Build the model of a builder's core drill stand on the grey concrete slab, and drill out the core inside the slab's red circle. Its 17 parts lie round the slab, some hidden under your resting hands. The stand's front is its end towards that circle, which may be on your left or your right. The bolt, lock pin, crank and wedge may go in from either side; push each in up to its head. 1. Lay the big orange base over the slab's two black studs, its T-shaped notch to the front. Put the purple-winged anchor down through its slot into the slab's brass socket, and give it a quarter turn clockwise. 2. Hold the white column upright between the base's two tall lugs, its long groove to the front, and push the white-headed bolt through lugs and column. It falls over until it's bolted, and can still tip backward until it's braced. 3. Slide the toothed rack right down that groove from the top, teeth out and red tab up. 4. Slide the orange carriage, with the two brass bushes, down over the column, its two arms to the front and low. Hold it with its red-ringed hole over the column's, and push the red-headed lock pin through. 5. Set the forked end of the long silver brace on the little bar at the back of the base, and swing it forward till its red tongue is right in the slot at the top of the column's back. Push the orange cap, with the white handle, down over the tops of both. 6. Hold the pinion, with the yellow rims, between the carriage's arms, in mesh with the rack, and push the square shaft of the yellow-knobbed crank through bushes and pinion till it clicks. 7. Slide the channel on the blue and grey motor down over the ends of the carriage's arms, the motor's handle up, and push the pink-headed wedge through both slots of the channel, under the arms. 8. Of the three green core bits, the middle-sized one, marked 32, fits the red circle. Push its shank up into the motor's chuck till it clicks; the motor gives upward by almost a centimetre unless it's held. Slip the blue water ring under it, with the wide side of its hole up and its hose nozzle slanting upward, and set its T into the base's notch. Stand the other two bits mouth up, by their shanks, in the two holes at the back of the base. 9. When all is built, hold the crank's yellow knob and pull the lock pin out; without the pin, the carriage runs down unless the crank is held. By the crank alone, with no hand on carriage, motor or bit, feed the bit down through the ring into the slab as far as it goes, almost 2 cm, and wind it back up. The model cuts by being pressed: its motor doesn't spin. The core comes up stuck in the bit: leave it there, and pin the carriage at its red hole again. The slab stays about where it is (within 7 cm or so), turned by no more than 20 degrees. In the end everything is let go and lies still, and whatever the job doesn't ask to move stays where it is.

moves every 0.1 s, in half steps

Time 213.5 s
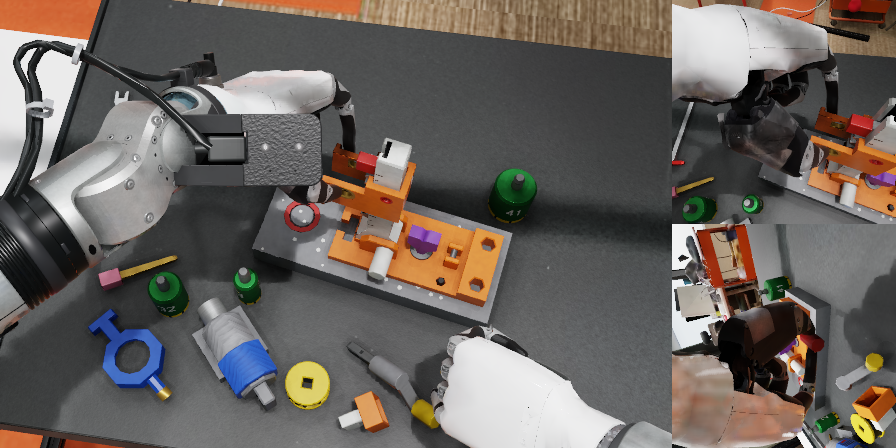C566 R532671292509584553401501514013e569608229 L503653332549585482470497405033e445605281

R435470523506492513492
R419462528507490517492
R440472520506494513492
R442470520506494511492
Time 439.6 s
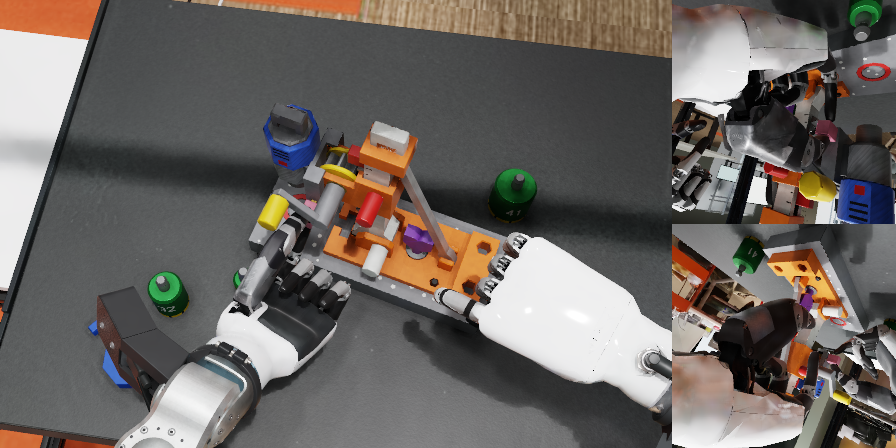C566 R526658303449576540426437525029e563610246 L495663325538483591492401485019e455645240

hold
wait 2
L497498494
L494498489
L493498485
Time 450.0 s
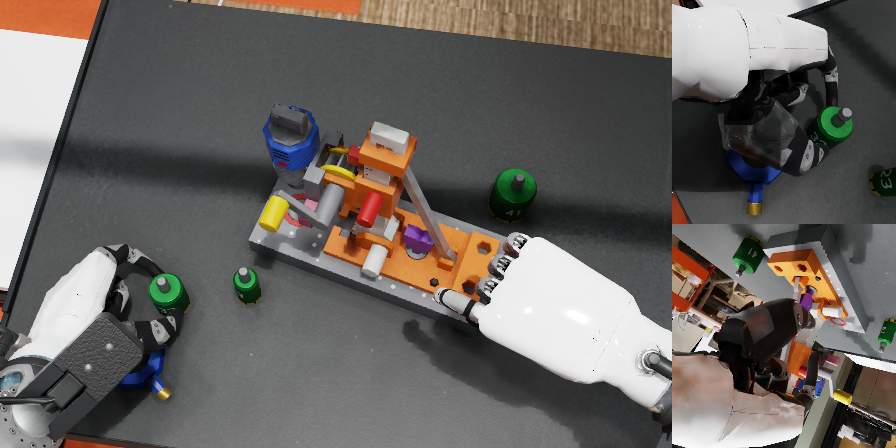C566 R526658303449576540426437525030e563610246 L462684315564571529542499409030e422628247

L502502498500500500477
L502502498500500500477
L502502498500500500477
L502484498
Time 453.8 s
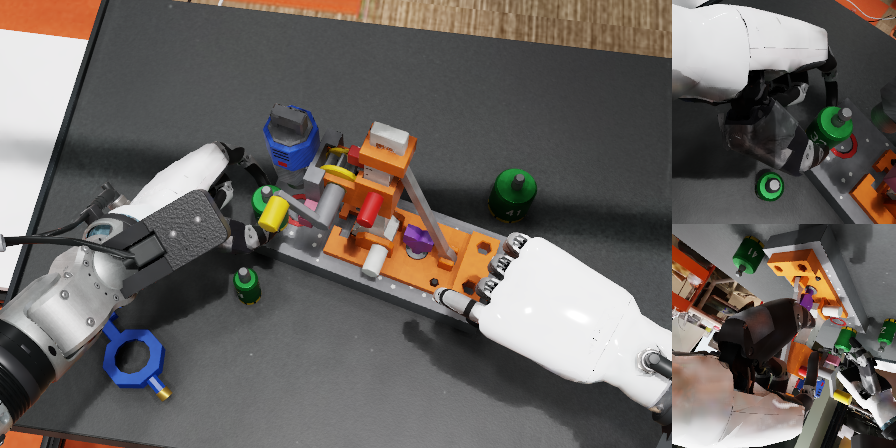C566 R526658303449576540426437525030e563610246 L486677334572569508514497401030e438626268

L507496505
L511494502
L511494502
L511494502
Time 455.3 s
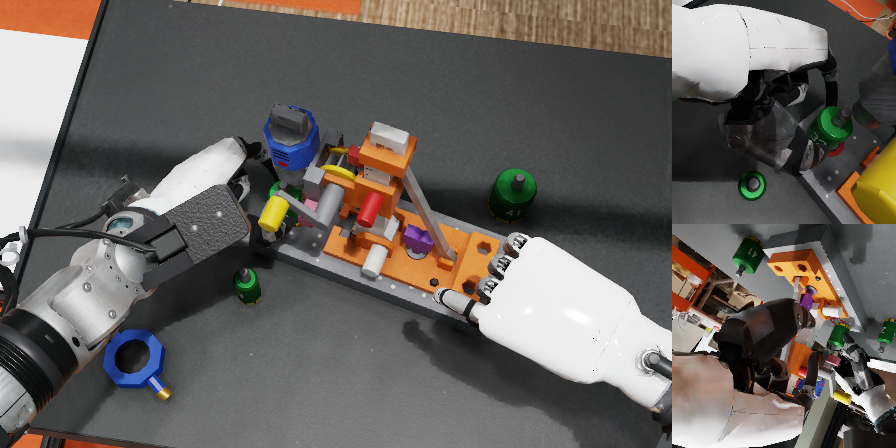C566 R526658303449576540426437525030e563610246 L490677335572569508512498401030e442626270

L515502508
L509504505
L507504505
L511502504
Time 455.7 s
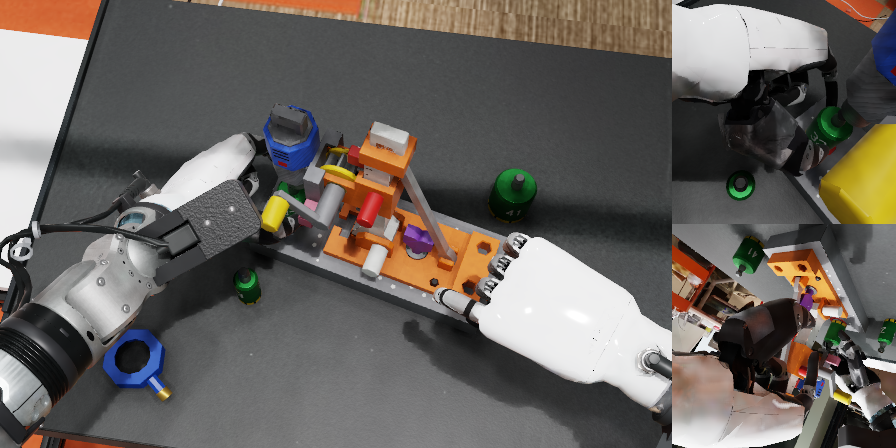C566 R526658303449576540426437525030e563610246 L492677336572569508513498401030e444626271

L513500504
L507500503
hold
hold
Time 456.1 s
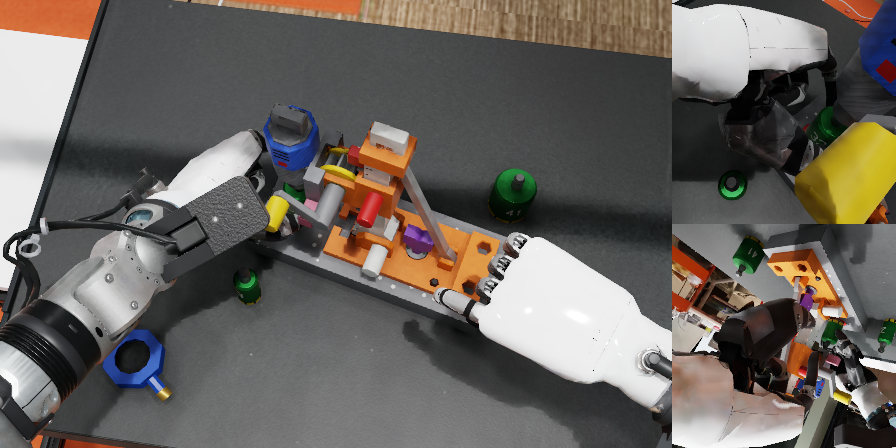C566 R526658303449576540426437525030e563610246 L493677337572569508513498401030e445626271

hold
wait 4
L500498500502498498490
L502496500
L504492499
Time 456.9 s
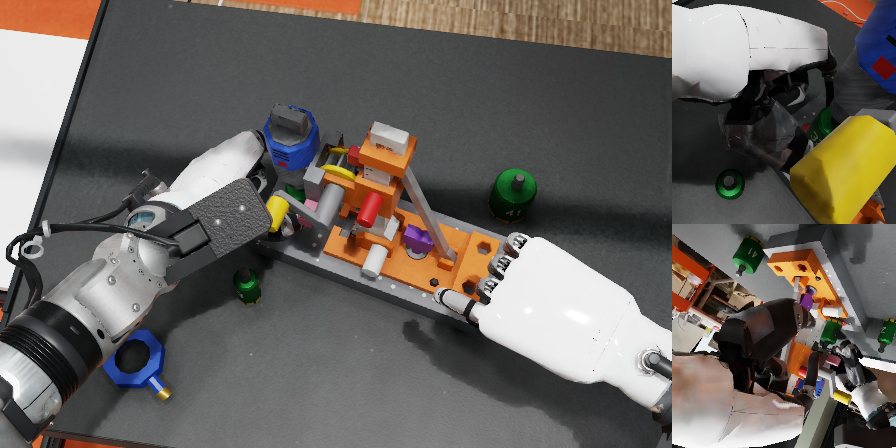C566 R526658303449576540426437525030e563610246 L494677337572569509513499401030e445626271

L500492500
L496492501
L498488500
L498490500
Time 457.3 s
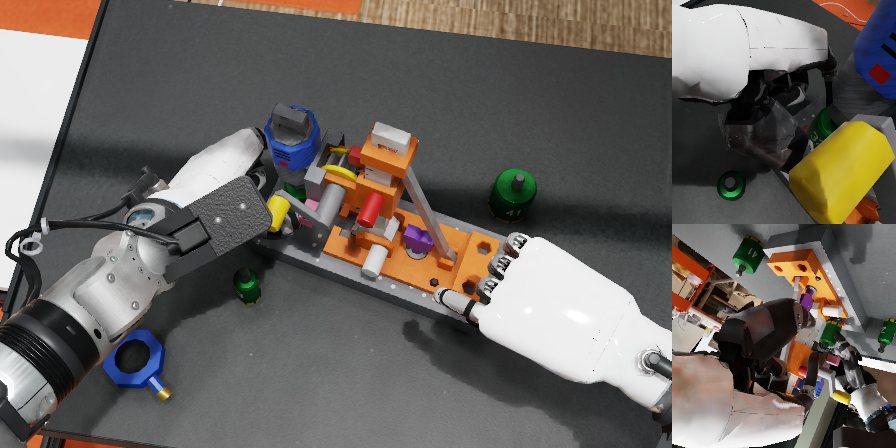C566 R526658303449576540426437525030e563610246 L494675337571570509513500401030e444626271

L500494500
hold
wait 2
L500494500
L500490498
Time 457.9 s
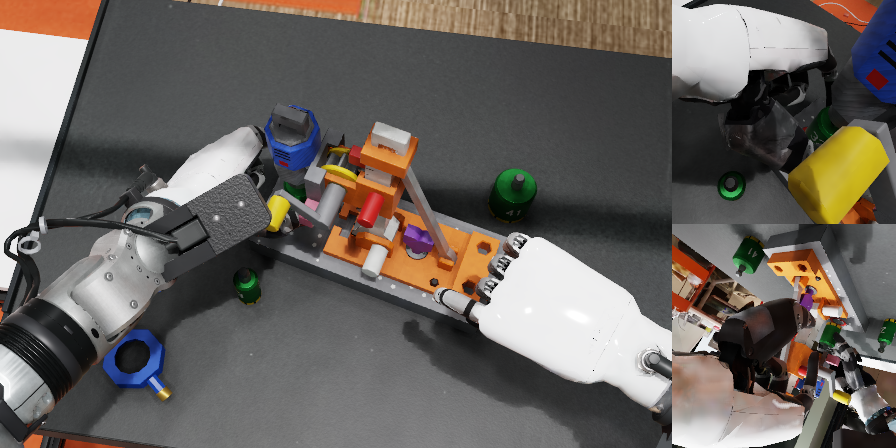C566 R526658303449576540426437525030e563610246 L494675337571569509513500401030e444626271

L498484500503498504490
L496484501504498510490
L496484499504498512490
L496482501506500513490
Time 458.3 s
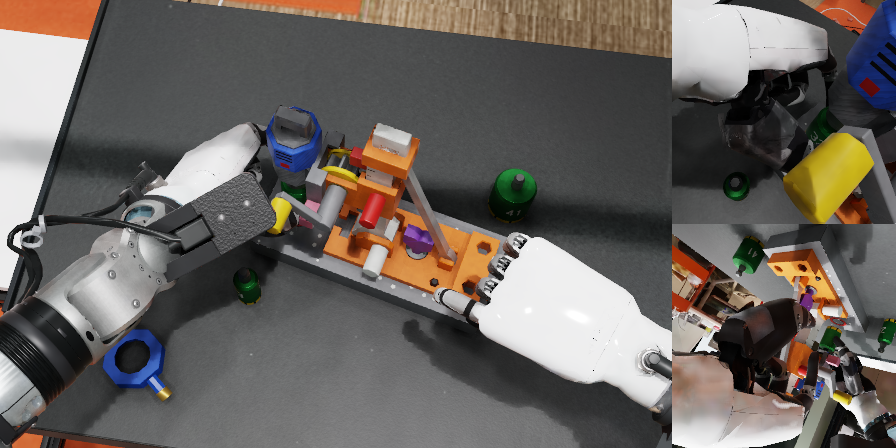C566 R526658303449576540426437525030e563610246 L493673337568573510514501401030e442625271

L499478504506500509490
L503476504505500503490
L505472505
L505470507
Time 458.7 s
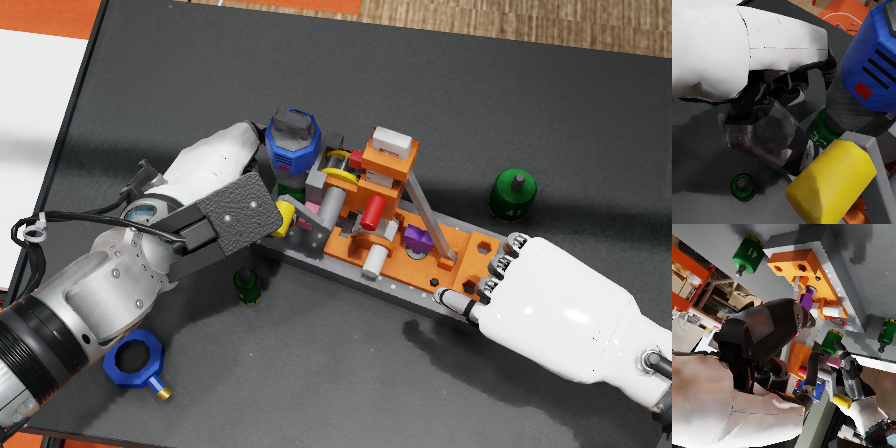C566 R526658303449576540426437525030e563610246 L492671336565575511514502401030e441624271

L505474507
L506476509
L506486509503502493490
L506494509502502489490
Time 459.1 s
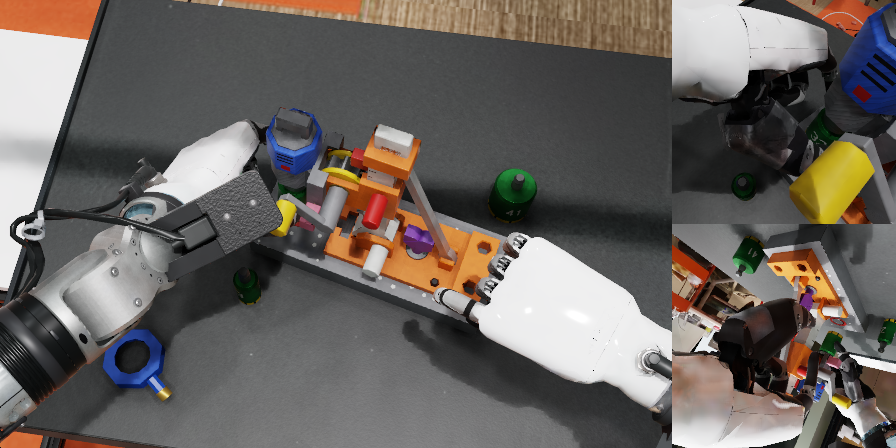C566 R526658303449576540426437525030e563610246 L492671336566575510514501401030e441624271

L508496511502502489490
L508498509500500488490
L505504505498500488490
L505504505498500488490
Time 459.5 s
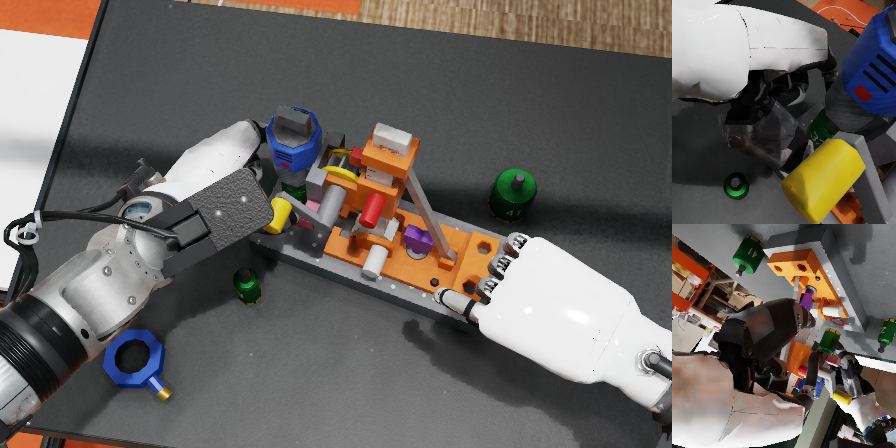C566 R526658303449576540426437525030e563610246 L493672337570571509513500401030e442625271

L503502504499500492490
hold
hold
hold
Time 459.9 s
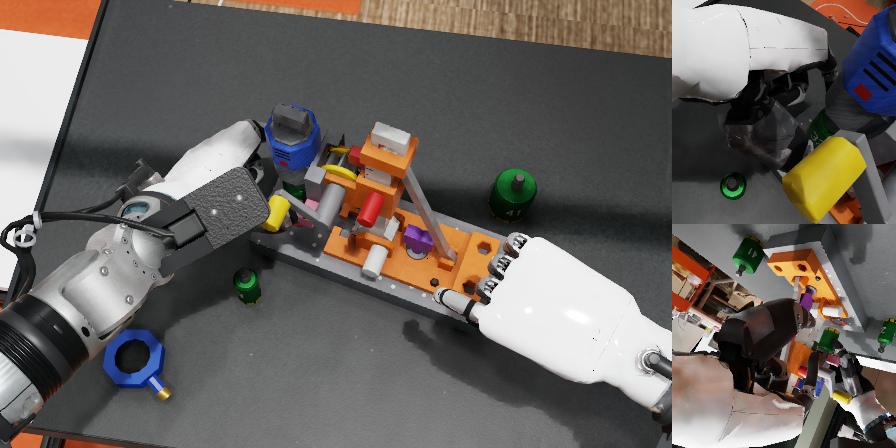C566 R526658303449576540426437525030e563610246 L493672337571570509513499401030e442625271

L500500500500498500514
L500500500500500500510
L500500500500500500509
hold
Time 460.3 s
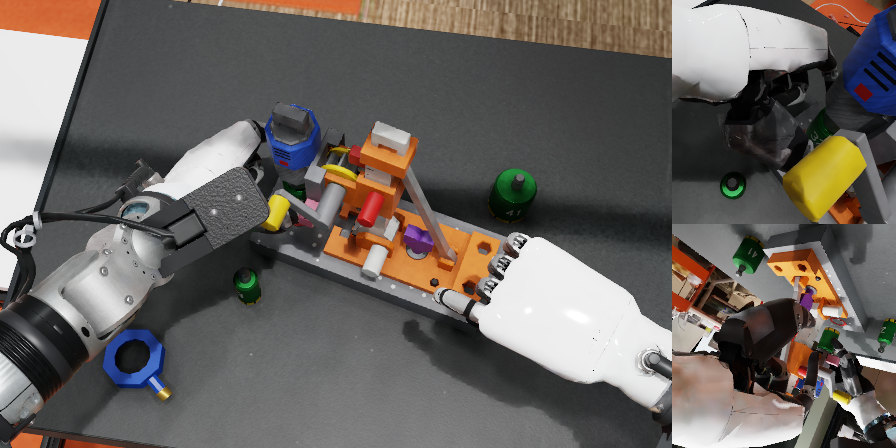C566 R526658303449576540426437525030e563610246 L493672337571569509513499401031e442625271

hold
hold
L498498500500500500514
L496496501500500500514
L486500498500500500509
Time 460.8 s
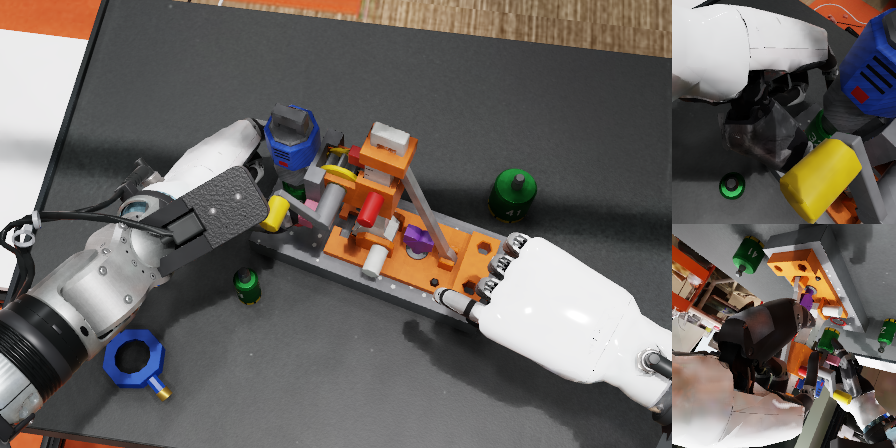C566 R526658303449576540426437525030e563610246 L493671337572569509513500401039e442625271

L475506496500500500505
L473508496
L481506497
L485506496
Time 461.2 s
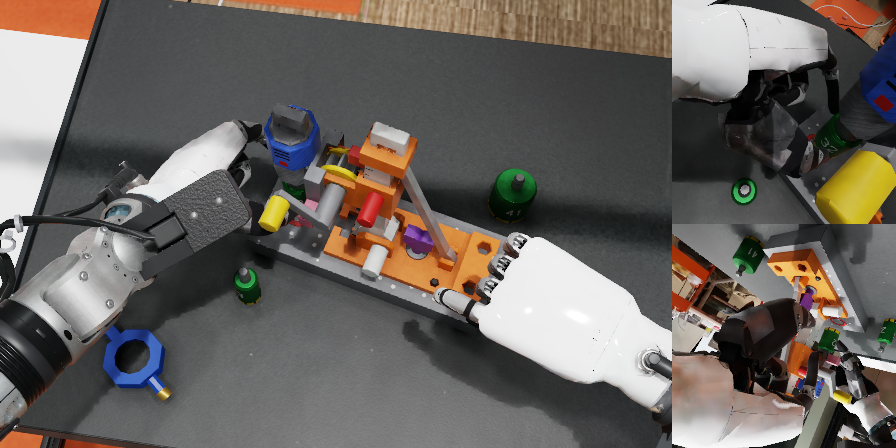C566 R526658303449576540426437525030e563610246 L490672337572568510513500401041e440625270

L481510497
L477510496
L477510496
L475510496
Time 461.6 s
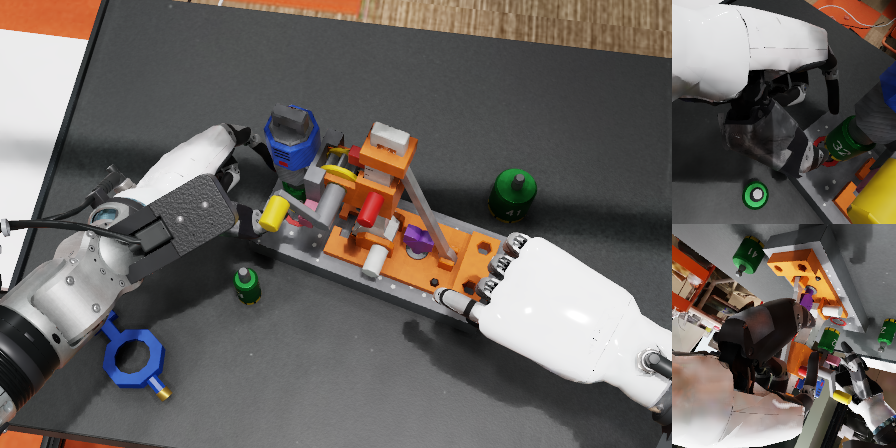C566 R526658303449576540426437525030e563610246 L488673336572569509513500401041e438625269

L483506497
L489506498
L492506499
L492506499
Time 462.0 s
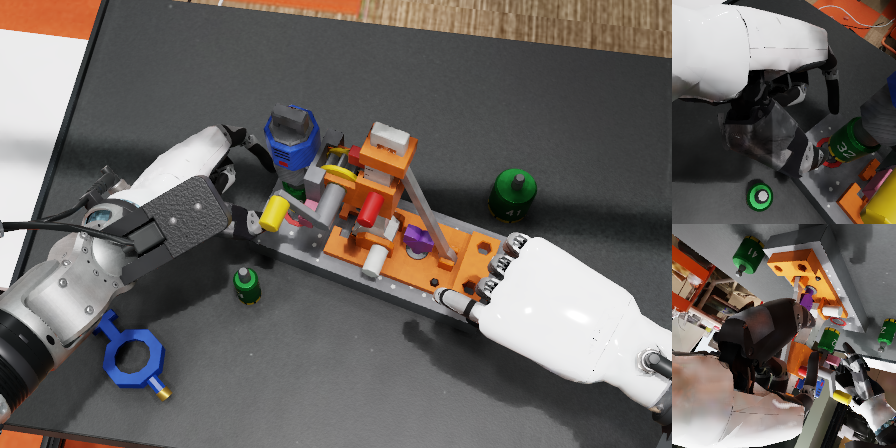C566 R526658303449576540426437525030e563610246 L487673336572568509513500401041e438625269

L493506497
L494506499
L496504499
L496504499
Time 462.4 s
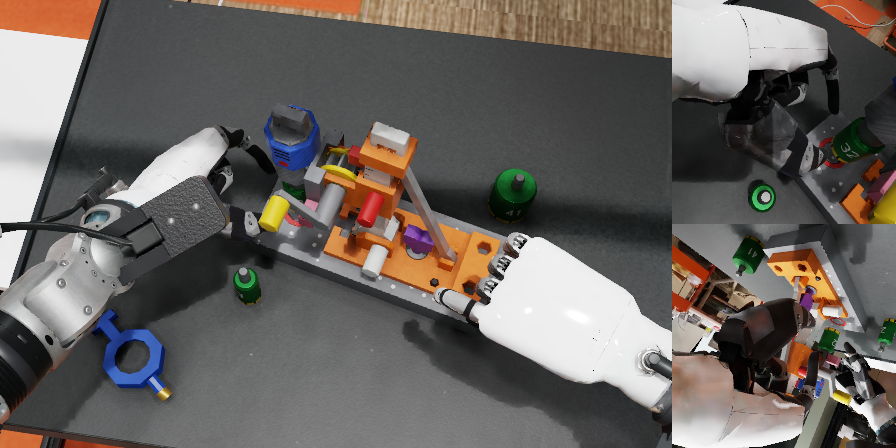C566 R526658303449576540426437525030e563610246 L486673336572569509513500401041e438625269

hold
hold
hold
hold
R471502499507490491500
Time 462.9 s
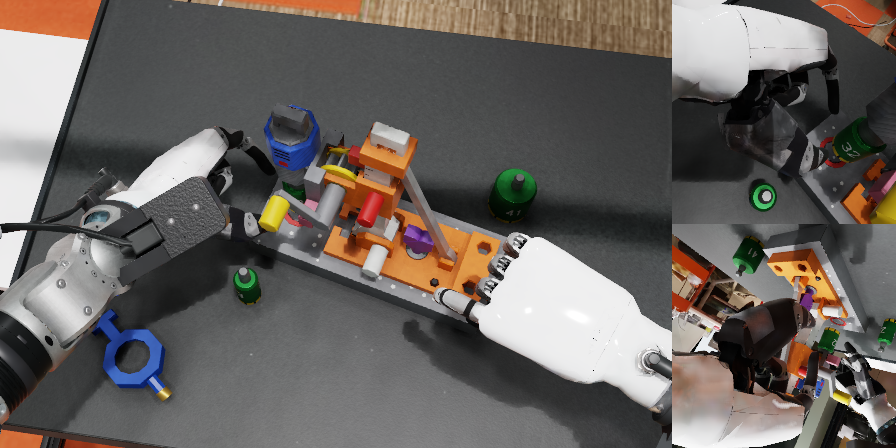C566 R525658303449576540426437525030e563610246 L486673336572569509513499401041e438625269

R441506500513478484500
R447504499514480486500
R445508497513480484496
R438516492513478482500
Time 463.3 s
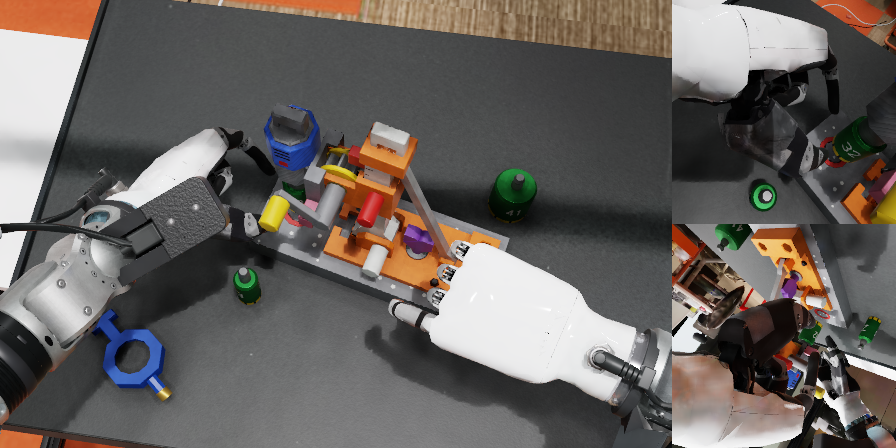C566 R516659302451578540419443512030e563610247 L486673336572569509513499401041e438625269

R436516490511478482500
R431516489513478482500
R429518485514478477500
R431516487513478482500
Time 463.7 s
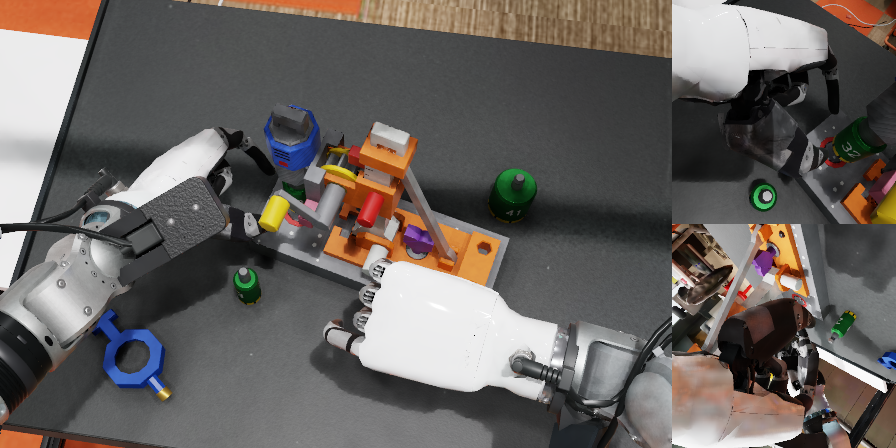C566 R505663300455580539412452498030e561611250 L486673336572569509513499401041e438625269

R431516487515478479500
R427518486517478479500
R431516485515480481500
R430516483517482479500
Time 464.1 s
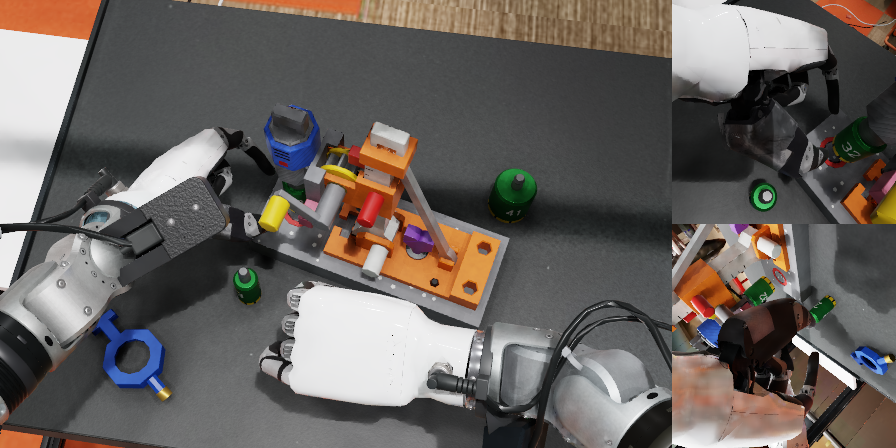C566 R493666297460582540408463484030e557613253 L486673336572569509513499401041e438625269

R426518484518482477500
R430514483517482481500
R431514485519482481500
R430516483521482478500
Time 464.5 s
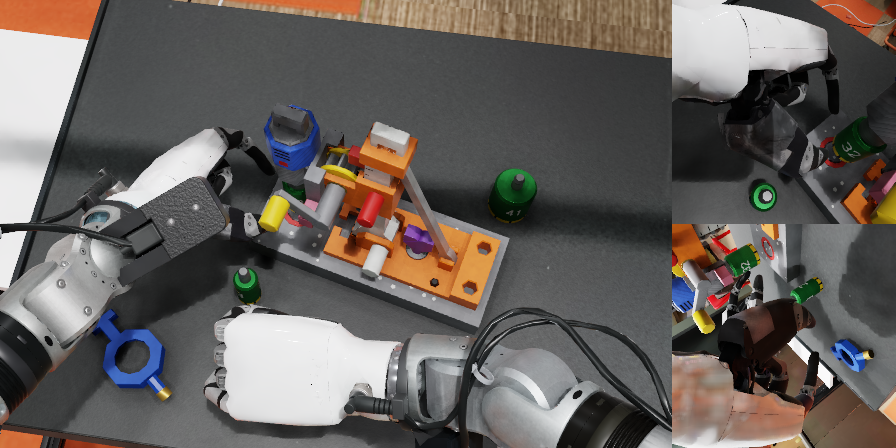C566 R482670295466583544407477472030e552615257 L486673336572569509513499401041e438625269

R435514484519482481500
R430516483519482481500
R433520485521484480500
R437522486521486480500
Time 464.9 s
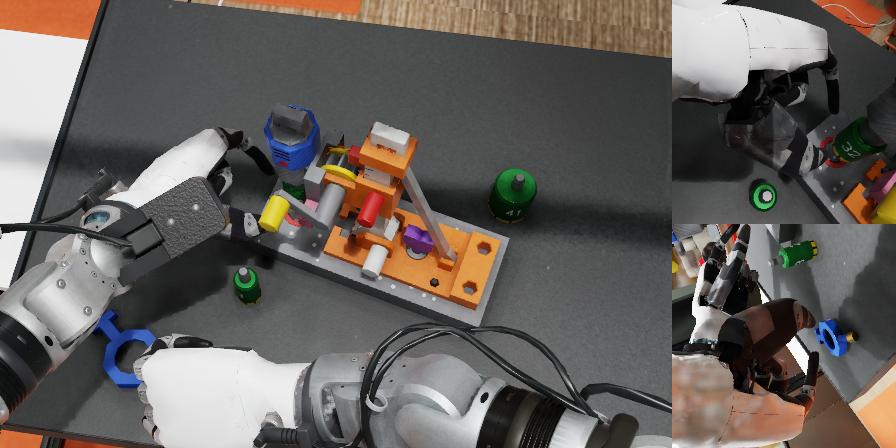C566 R469673291471582549408491461030e544618261 L486673336572569509513499401041e438625269

R458512491514490488500
R472514503513494490500
R474516502511494492500
R470520501511494492500
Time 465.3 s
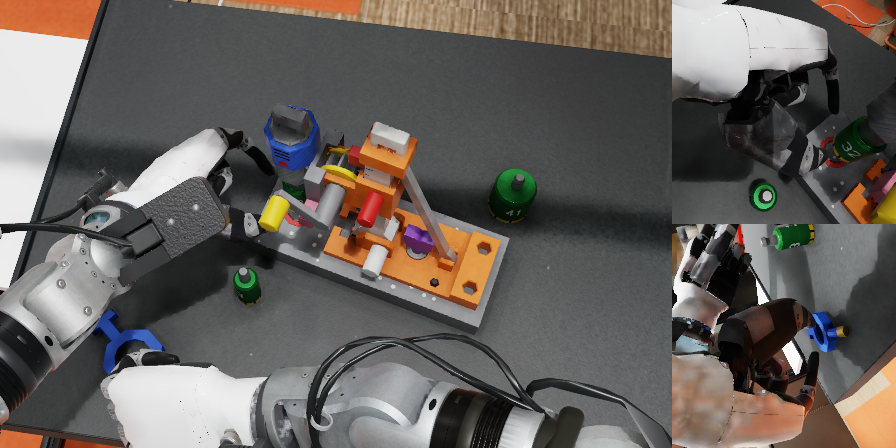C566 R465677291475581552409499458030e538620263 L486673336572569509513499401041e438625269

R472514501509494494500
R480508501508496497500
R486508502506496499500
R486506502504496501500
